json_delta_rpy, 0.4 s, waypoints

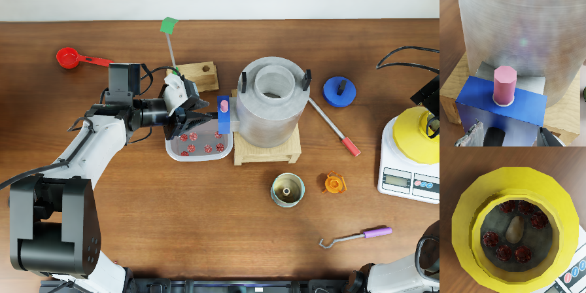R 358 -431 189, 24 -33 -91, -80 -60 0, 94. L 378 77 173, 23 -88 -42, -95 -30 10, 33. Camera 30 33 898, 35 1 -94, 1 -100 -1

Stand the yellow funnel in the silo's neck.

{"right": {"position": {"x": 3.5, "y": -12.3, "z": -27.4}}, "left": {"position": {"x": 2.1, "y": 2.0, "z": 13.2}, "rotation": {"roll": -0.8, "pitch": -1.9, "yaw": 0.0}, "grip": 0.36}}
